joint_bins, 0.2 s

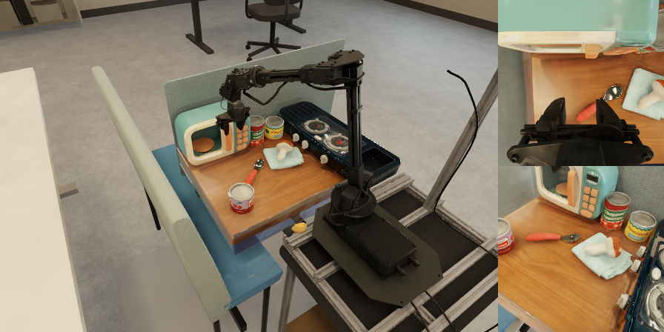R joints 21 12 5 -1 61 -160, 355 123 169, 16 0 -99, 1 -100 0, 35. Camera -306 438 664, 66 -37 -66, -49 -87 0

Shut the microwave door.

done
